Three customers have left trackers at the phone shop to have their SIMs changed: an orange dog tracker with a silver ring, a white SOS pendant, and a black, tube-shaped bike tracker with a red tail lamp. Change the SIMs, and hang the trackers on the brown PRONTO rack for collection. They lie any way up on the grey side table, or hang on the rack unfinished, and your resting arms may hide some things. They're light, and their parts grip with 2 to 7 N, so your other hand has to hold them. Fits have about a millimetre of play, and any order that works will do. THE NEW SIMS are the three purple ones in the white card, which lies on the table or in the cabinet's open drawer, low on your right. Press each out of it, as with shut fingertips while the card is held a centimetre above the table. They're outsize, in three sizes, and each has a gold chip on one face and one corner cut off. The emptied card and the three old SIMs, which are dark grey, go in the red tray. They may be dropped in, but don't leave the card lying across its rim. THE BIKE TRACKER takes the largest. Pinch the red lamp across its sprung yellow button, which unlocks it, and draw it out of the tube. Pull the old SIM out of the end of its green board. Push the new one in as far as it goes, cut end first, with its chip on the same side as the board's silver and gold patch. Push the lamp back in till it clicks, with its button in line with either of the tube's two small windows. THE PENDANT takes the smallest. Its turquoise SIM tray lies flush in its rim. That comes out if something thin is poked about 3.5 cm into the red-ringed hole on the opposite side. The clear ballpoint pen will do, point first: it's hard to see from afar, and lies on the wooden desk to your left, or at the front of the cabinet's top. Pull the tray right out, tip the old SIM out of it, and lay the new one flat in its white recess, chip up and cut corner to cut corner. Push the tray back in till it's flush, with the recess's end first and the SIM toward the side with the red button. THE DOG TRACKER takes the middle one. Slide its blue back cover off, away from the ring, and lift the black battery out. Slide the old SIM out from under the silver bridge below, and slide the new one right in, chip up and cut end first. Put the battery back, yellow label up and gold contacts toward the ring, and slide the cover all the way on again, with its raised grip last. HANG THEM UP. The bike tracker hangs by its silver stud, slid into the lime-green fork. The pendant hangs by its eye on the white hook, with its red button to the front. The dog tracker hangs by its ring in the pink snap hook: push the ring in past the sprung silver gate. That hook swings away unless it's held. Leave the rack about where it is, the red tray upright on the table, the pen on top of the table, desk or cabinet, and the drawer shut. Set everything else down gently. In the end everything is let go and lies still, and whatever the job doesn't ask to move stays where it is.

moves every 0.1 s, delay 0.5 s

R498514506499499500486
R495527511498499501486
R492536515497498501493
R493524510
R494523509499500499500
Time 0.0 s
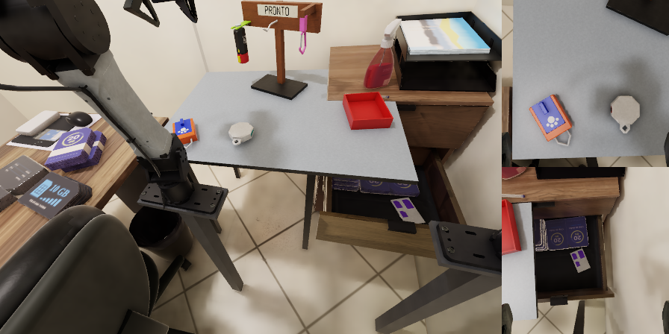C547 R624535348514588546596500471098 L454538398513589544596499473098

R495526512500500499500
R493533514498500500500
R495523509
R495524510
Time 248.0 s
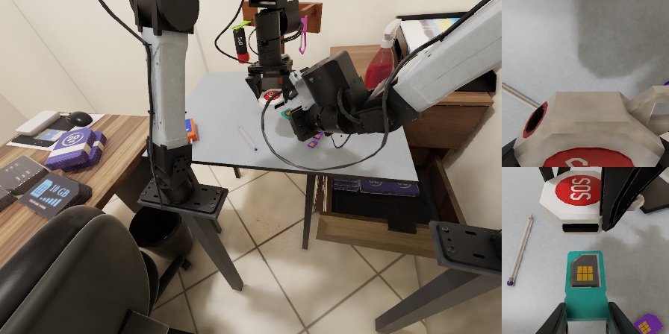C547 R518590366465551578589491546027 L506591388499598480594494466072

hold
hold
R497479499501500502500
R495459498501500503500
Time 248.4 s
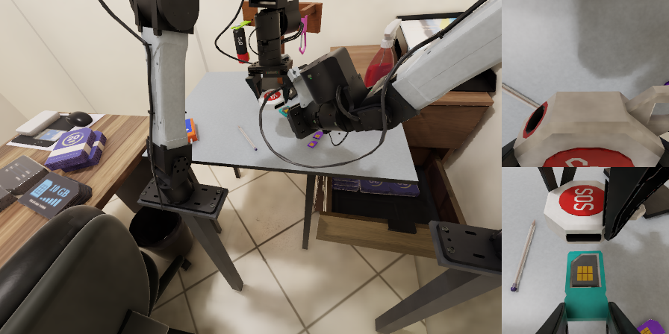C547 R517589366464551578589492546027 L506591388499598480594494466072

R499456486500498505500
R505464475499496506500
R507484478498497504500
R519503482497495505500
R533518482495493506500
R533519483495492506500
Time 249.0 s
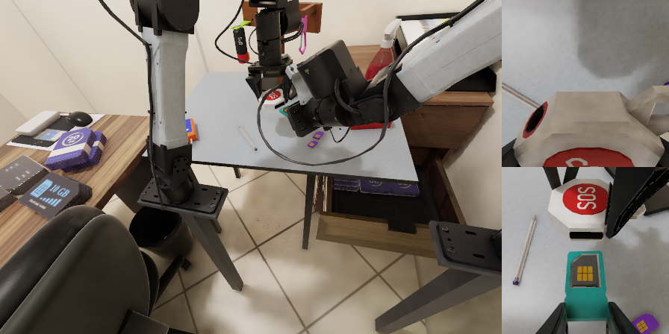C547 R517585364465553577588490546027 L506591388499598481594494466072

R535514494496492507500
R535516499496490507500
R540521500495489505500
R537521501496488504500
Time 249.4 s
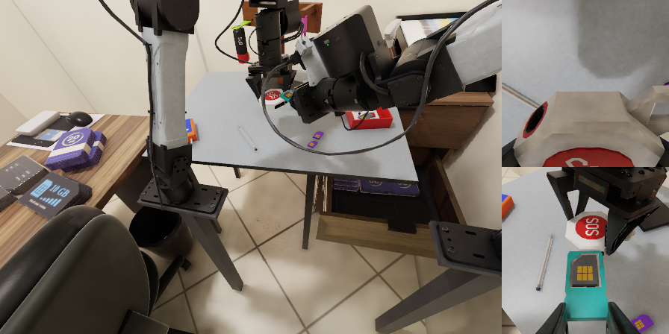C547 R519575358458549577587496549027 L506591388499598480594494466072

R534519502497487504500
R532519502497486504500
R530517504497486504500
R527514507498485505500
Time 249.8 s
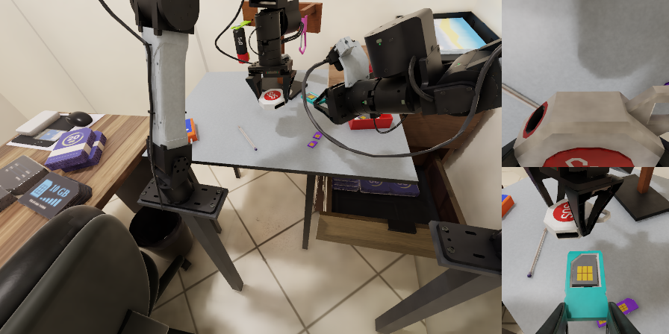C547 R533577359452547574586506551027 L506591388499598480594494466072

R526514510498485505500
R515513504498486504500
R514507506499486505500
R519503511500486507500
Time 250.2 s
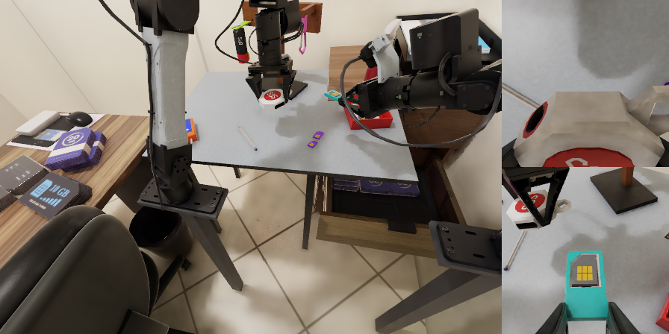C547 R547580364447545572583511554027 L506591388499598480594494466072

R529506515499487508500
R518506507499488506500
R514504508500486508500
R516502514500486509500
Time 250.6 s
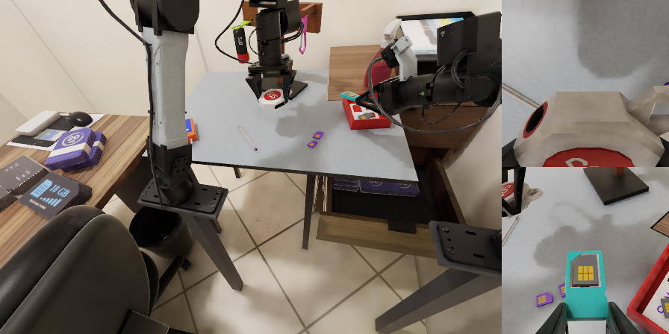C547 R557585369441546566579517558027 L506591388499598480594494466072

R525505520499486510500
R524504523500486511500
R520501525502486511500
R517499524503487511500
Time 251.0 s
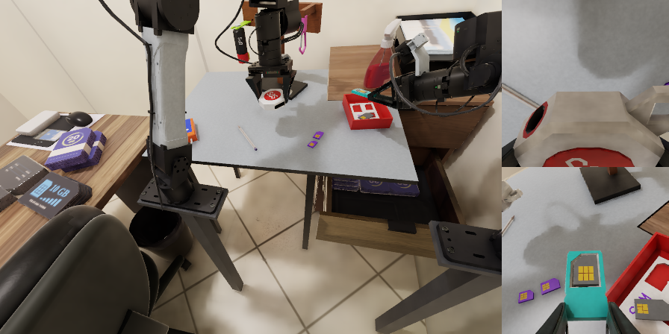C547 R566587375435545561575523562027 L506591388499598480594494466072

R511498515504490509500
R506505508504492507500
R503513502503493506500
R503518501501494505500
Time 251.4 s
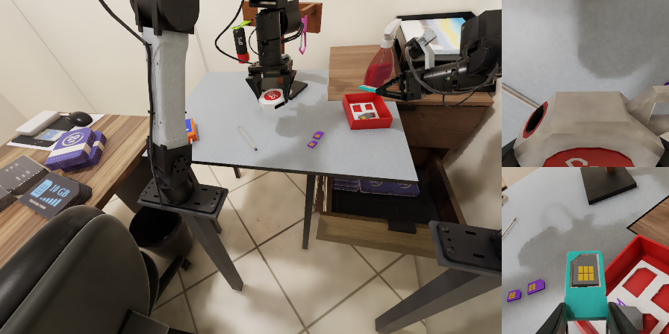C547 R575590384427542553567533566027 L506591388499598480594494466072

R504517500501495505500
R505512501502496504500
R505509501502497504500
R504507500502498504500
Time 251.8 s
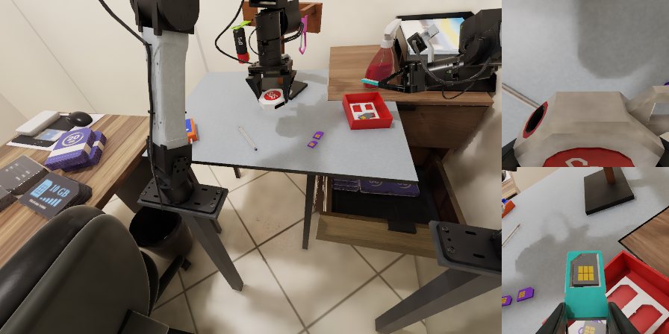C547 R578591392421537549560535572027 L506591388499598480594494466072

R502505496501498504500
R499504493500498504500
R497505490499498504500
R497505489498498504500
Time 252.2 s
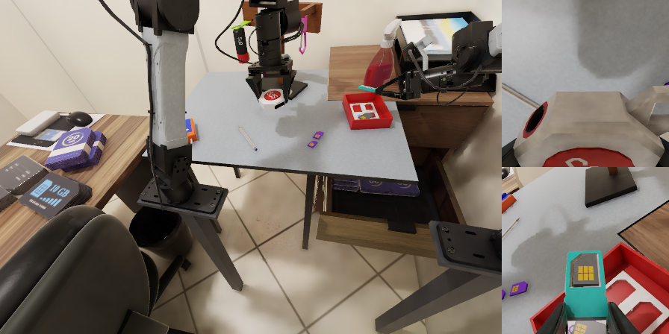C547 R578596393419537546558537573027 L506591388499598480594494466072

R497506488497498504500
R498506488497498504500
R498506488497498504500
R498506488497498504500
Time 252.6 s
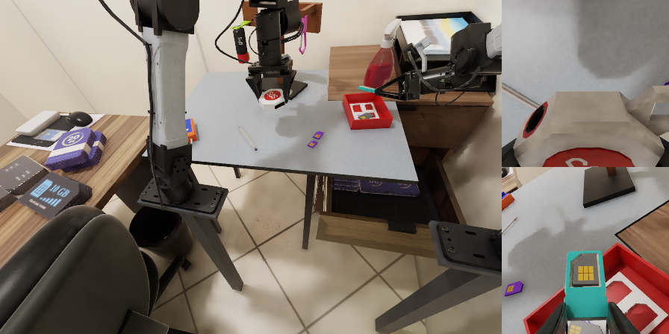C547 R578596394419536546558534574027 L506591388499598480594494466072

R498506489497498504500
R498505490498498504500
R498503493499498503500
R500503496
R501502498
R502503499
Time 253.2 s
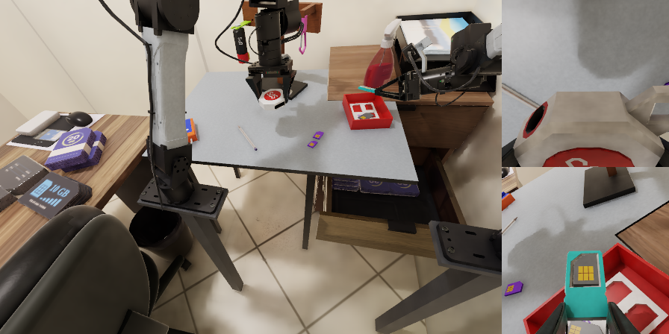C547 R578597393419536546557535574027 L506591388499598480594494466072

R502503500
R502503500
R501502500
hold
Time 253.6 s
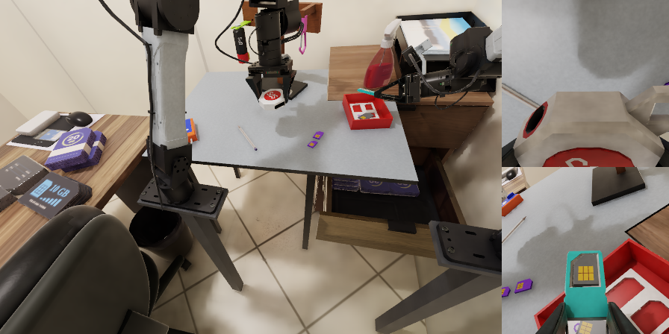C547 R577597391417534544555538575027 L506591388499598480594494466072

hold
hold
R501500501481508510500
R501501501462515520500
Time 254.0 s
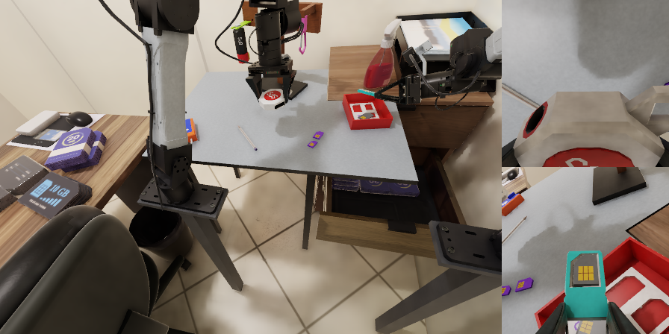C547 R577597391417534544554538575027 L506591388499598480594494466072

R501501501447521529500
R501500501439524533500
R500499501435526535500
R500498501434527536500
R500499501433527537500
R500498501432527537500
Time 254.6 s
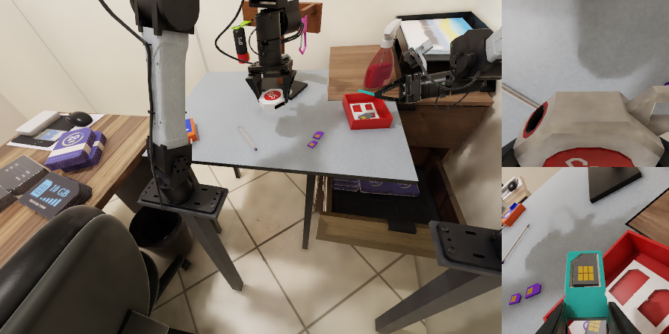C547 R577598391416534543554562556027 L506591388499598480594494466072

R500498501432527537500
R500498501432527537500
R500498501432527537500
R500498502432527537500
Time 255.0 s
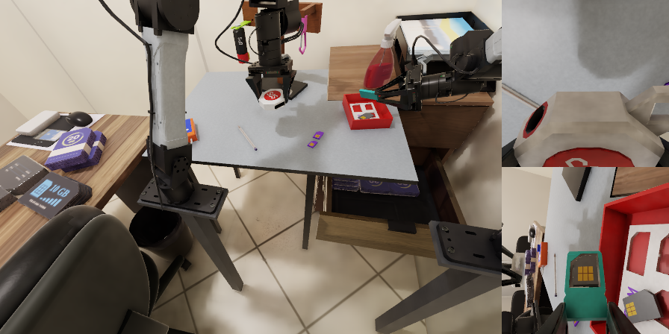C547 R577598391416534543538593501027 L506591388499598480594494466072

R500498501451519526500
R500498501470512516500
R500497502485506508500
R500497503493503504500
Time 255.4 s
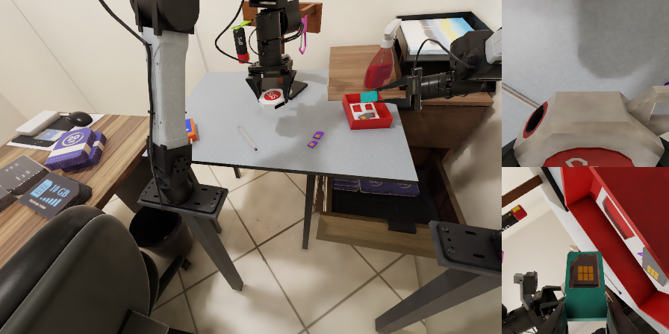C547 R577598391416533544498578437027 L506591388499598480594494466072

R501497503497502502500
R500497503
R501497503
R500497502
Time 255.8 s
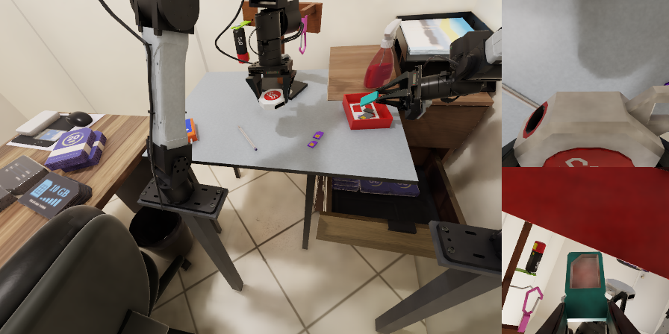C547 R577598390416533543470538413027 L506591388499598480594494466072

R500497502
R500497502
R500498502
R500498502
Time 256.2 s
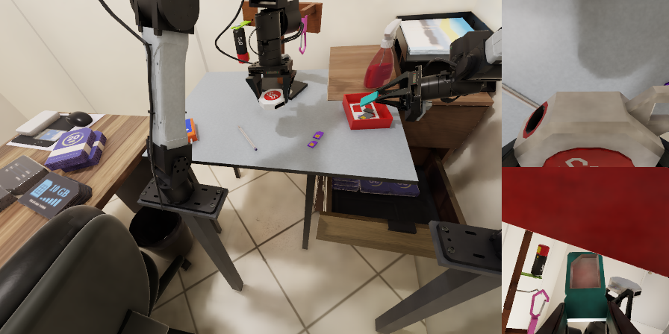C547 R577598390416533543467532411027 L506591388499598480594494466072

R500498501
R500498501
R500498501
R500498501
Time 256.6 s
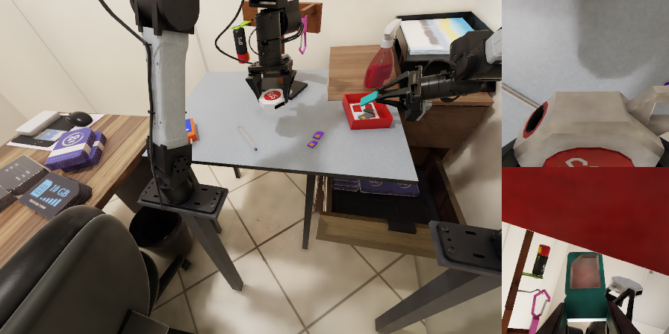C547 R577598390416533544466532411027 L506591388499598480594494466072

R500498501
R500498501
R500498501
R500498501
R500498501519493489500
R500498501538485479500
R500498501553479471500
R500498501561476467500
R500498501564475465500
R500499501566474464500
R500499501567474463500
R500499501567474463500
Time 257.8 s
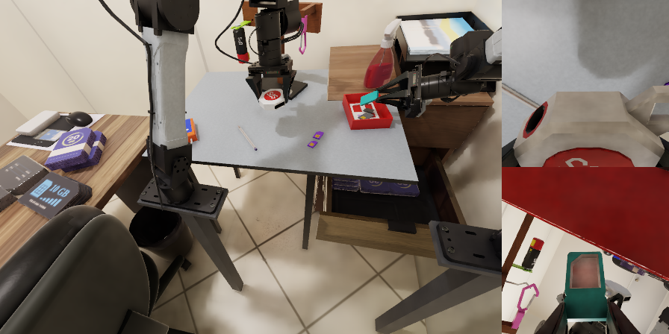C547 R577598391416533544482558421027 L506591388499598480594494466072

R500499501568474463500
R500499501568473463500
R500499500568473462500
R500499500567474463500
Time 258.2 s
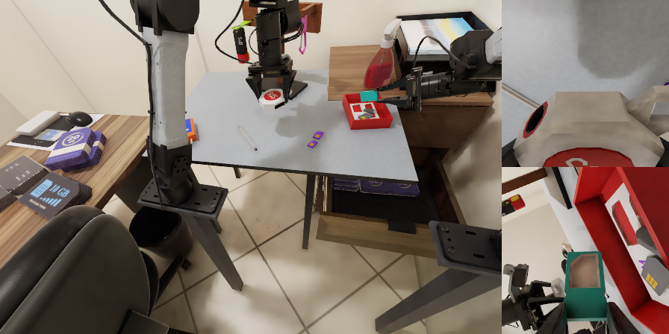C547 R577598391416533544517591463027 L506591388499598480594494466072

R487484494547483471500
R475468488526493480500
R464466485511506486500
R458476487504514490500
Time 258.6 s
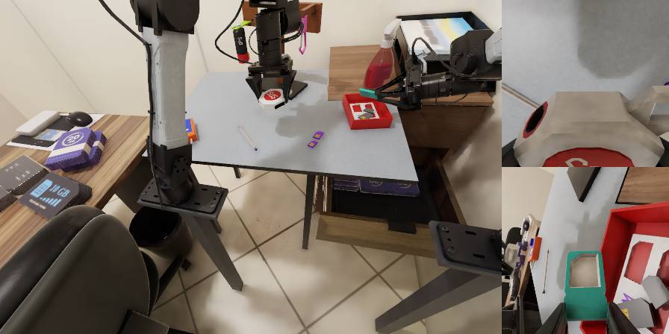C547 R577598391417534544552576540027 L506591388499598480594494466072

R470498489494516495500
R478511489488522497500
R480510489490527496500
R474507483493529495500
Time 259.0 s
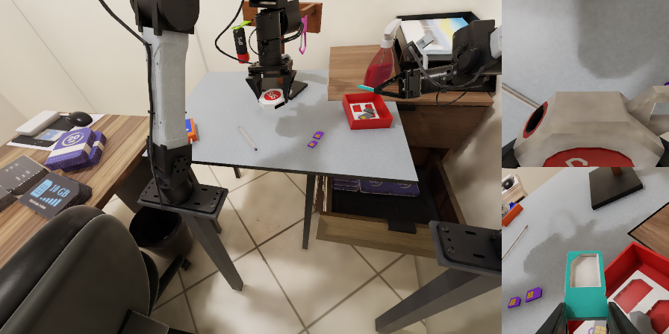C547 R574591390419535548559539571027 L506591388499598480594494466072

R475507481494531494500
R482513478494533494500
R487516476495534494500
R498515482496529495500
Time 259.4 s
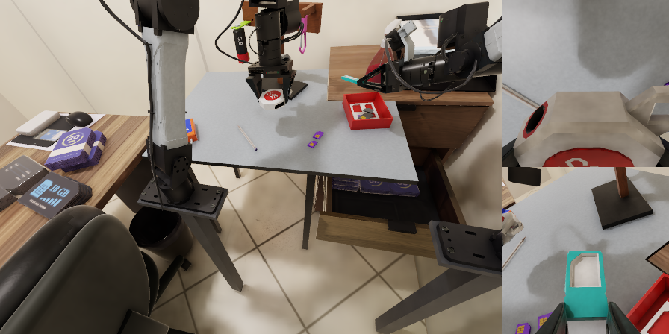C547 R561584387428538558569530566027 L506591388499598481594494466072

R502516481497528494500
R502518477497527493500
R497521470497525493500
R497519471499528493500
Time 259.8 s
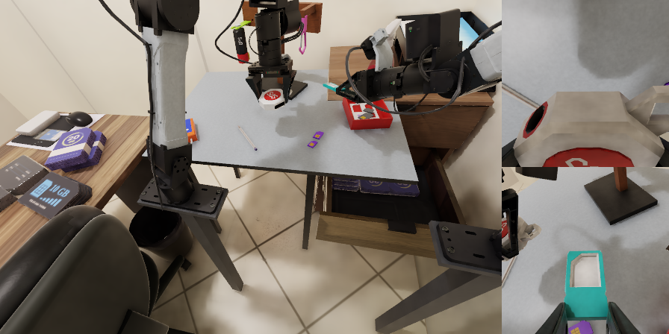C547 R545584377446544571584525548027 L506591388499598481594494466072

R495517472501530493500
R499514480502527494500
R504509483504529495500
R506507481506531495500
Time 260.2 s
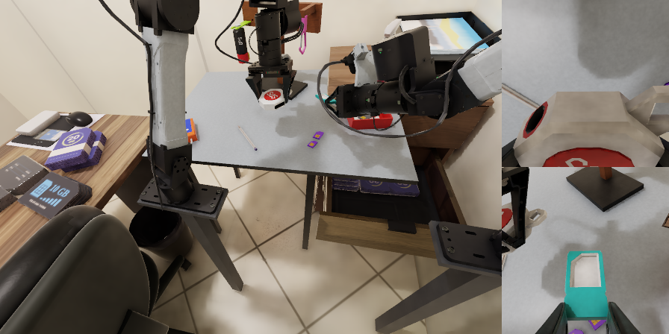C547 R539587370461548578592521533027 L506591388499598481594494466072

R509510478507532495500
R515509481509533497500
R524509485512532499500
R527511486514530501500
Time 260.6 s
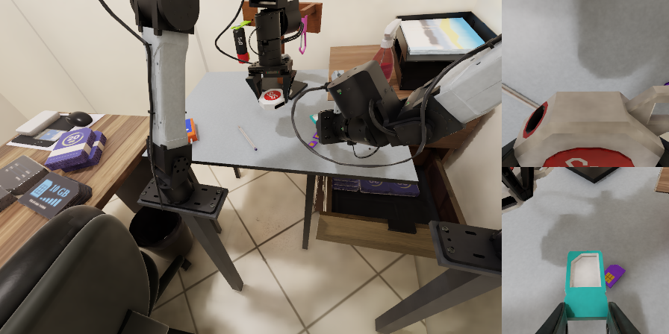C547 R534594359480553582598512516027 L506591388499598481594494466072

R521507491513522503500
R514511496512516505500
R509515499510512504500
R508514498508508501500
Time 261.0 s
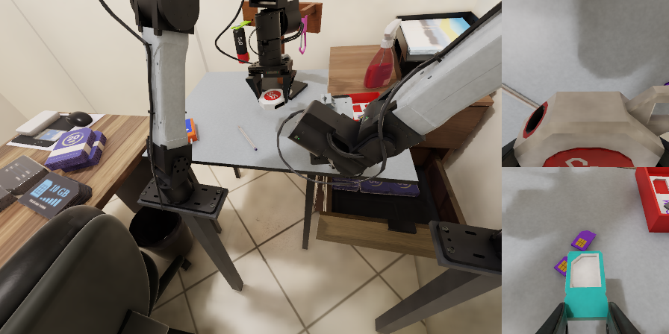C547 R537601349513555582599494488027 L506591388499598481594494466072

R509514497506505499500
R508511498506502499500
R510514497505501497500
R513514496504500495500
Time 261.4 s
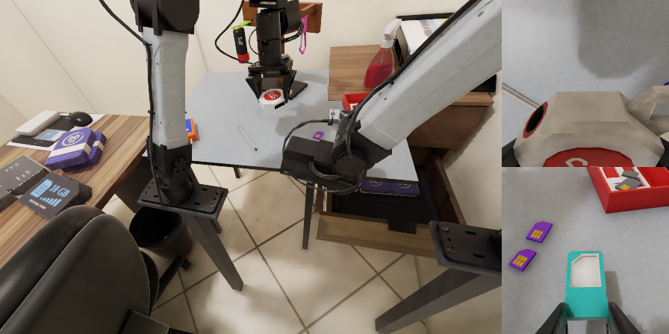C547 R542606347528551581595496470027 L506591388499598481594494466072

R515511495504500493500
R513509496504500493500
R511509497504500494500
R511508497504500494500
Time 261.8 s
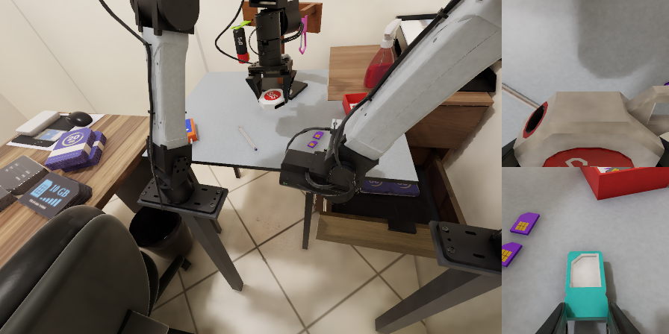C547 R543611347530550581594500465027 L506591388499598481594494466072

R509506499503501496500
R507505500502501497500
R504504501501501498500
R504504500
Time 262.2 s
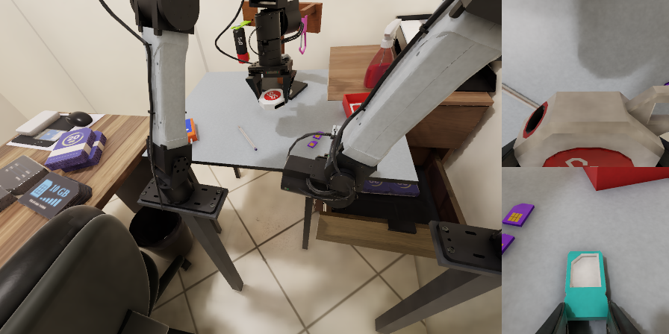C547 R543615347531550581594500465027 L506591388499598481594494466072

R504504500
R504504499
R504504499
R504504499
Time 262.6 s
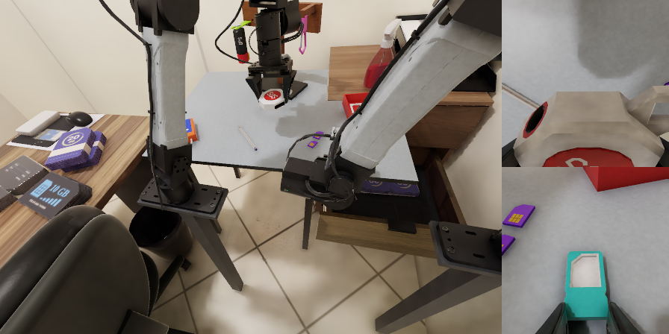C547 R543615347531548582594500465027 L506591388499598481594494466072

R504504499
R504504499
R503504499
R502504499
R502503498
R501503498
R501503498
R501503499
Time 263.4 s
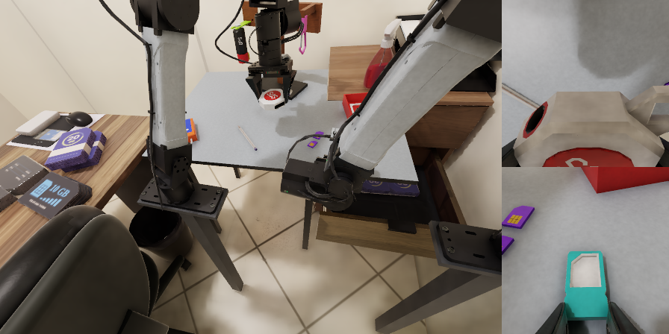C547 R544615347532547583594499465027 L506591388499598481594494466072

R501503499
R501503499
R501503498
R501502498
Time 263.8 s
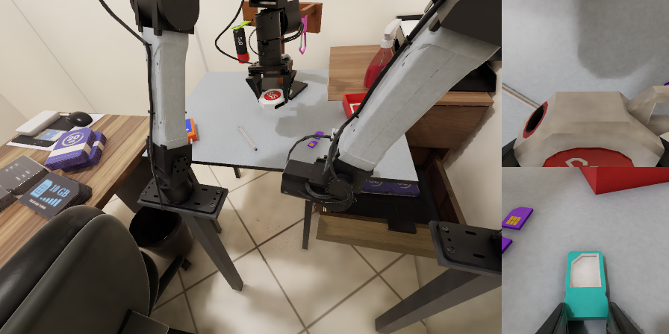C547 R544615347532546583593499464027 L506591388499598481594494466072

R501502499
hold
R501502499
R501502499
R501502499
R501502499
R501502499
R501502499
R501502499499500500517
R501502499499500500517
R500502499499500500511
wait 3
R488492491498500504500
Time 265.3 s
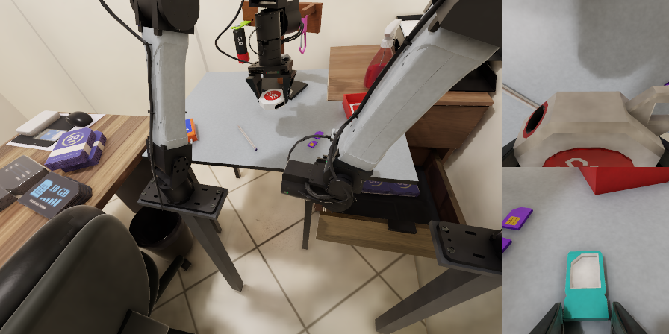C547 R544615347532546583593499464038 L506591388499598481594494466072

R475482482498500508500
R470477480498501511500
R466472483500503515500
R473468507499508517500
R476463530498512519500
R481464531501509516500
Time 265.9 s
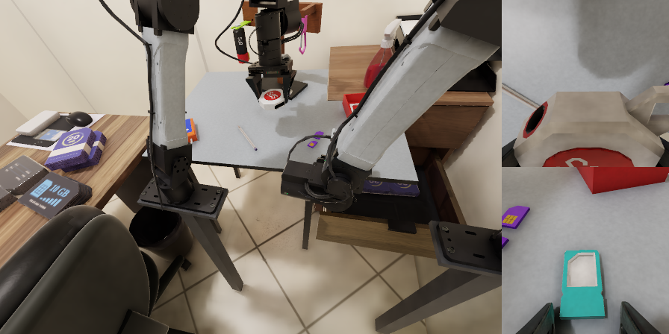C547 R544615346534547581593496464044 L506591388499598481594494466072

R485467534499509512494
R484472533495507509494
R480469541493509512488
R480469543492509512490
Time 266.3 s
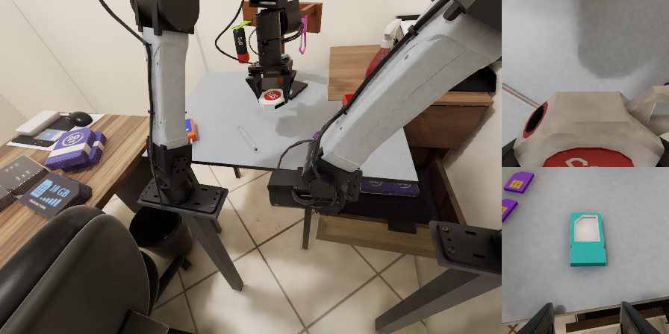C547 R539614339535559573592495461044 L506591388499598481594494466072

R482471541491509511495
R482472540491509511500
R483475540491509512500
R484477540491509512500
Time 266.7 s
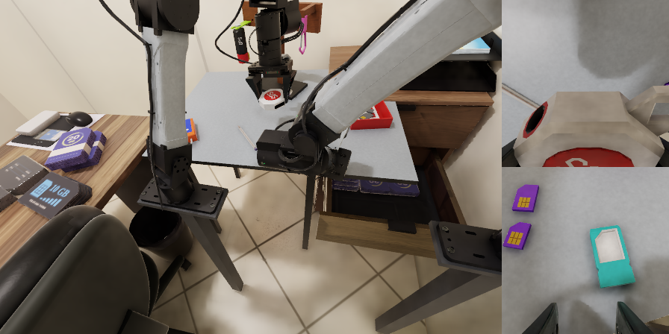C547 R535610347535572560586500449036 L506591388499598481594494466072

R491490530496506508500
R496499521501503504500
R501504514504500500500
R502501515506500499500
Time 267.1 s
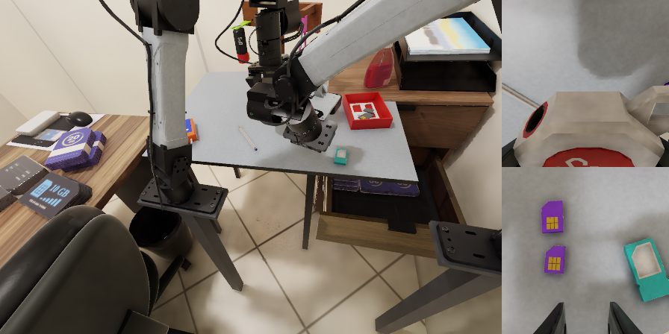C547 R530605357533585541579500439029 L506591388499598481594494466072

R506499515507500497500
R510499514506500496500
R511500514506500495500
R511499515507501495500
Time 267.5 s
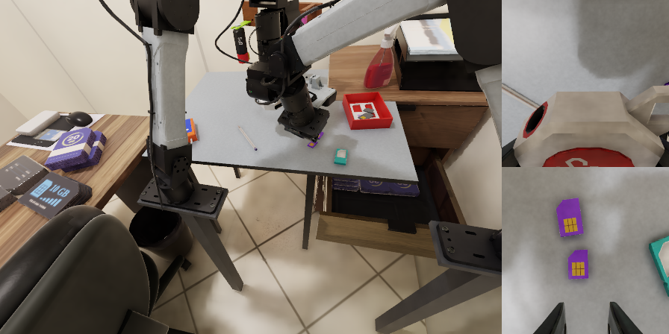C547 R526607362527592527574498433029 L506591388499598481594494466072

R510497515507501495500
R508493513508500495500
R507489511509499495500
R507488512509499495500
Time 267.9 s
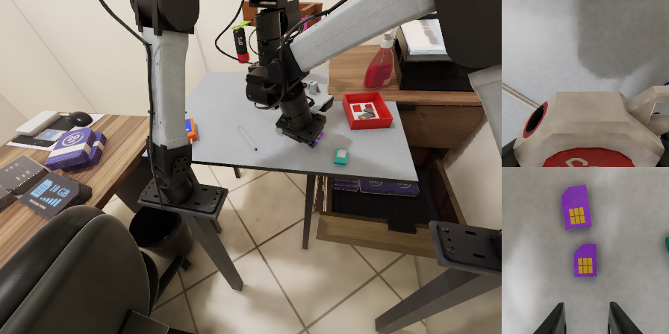C547 R526610362526593526574498433029 L506591388499598481594494466072

R506487512509500495500
R506486514510500496500
R506486514510500496500
R506486514510500496500
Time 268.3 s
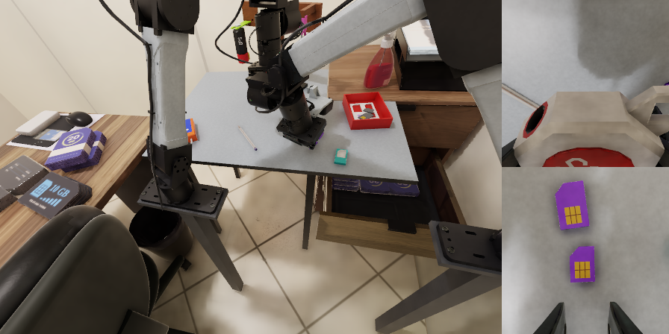C547 R526612362527593525574497433029 L506591388499598481594494466072

R506486514510500496500
R506487513509500496500
R505488511508500496500
R504489509506500497500
R502490507505500499500
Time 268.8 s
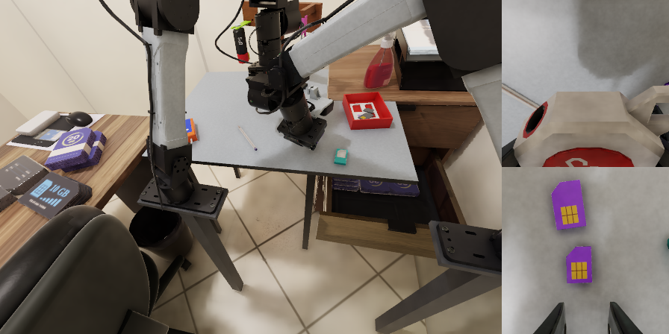C547 R527612362527593525574496433029 L506591388499598481594494466072

R500492505503500500500
R499493503
R498494501
R497494501
